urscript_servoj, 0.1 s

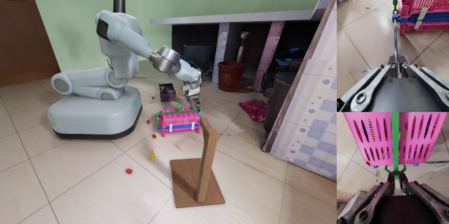R joints 1 68 -68 74 -55 30 -52, 540 -50 156, 26 4 -96, -18 98 -1, 11. L joints 29 -56 19 -46 -8 -10 57, 514 185 87, 15 -66 -73, -98 -19 -3, 8. Camera 328 -1060 712, -2 87 -49, 100 3 0
servoj([0.0251, 1.1872, -1.1823, 1.2955, -0.9593, 0.5189, -0.9156]) # right
rq_move(227) # right
servoj([0.5111, -0.9786, 0.3293, -0.8009, -0.1333, -0.1815, 1.0026]) # left
rq_move(236) # left

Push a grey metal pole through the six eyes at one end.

servoj([0.0287, 1.1740, -1.1854, 1.3275, -0.9625, 0.4928, -0.9245]) # right
rq_move(255) # right
servoj([0.5095, -0.9851, 0.3311, -0.8095, -0.1301, -0.1696, 0.9966]) # left
rq_move(255) # left
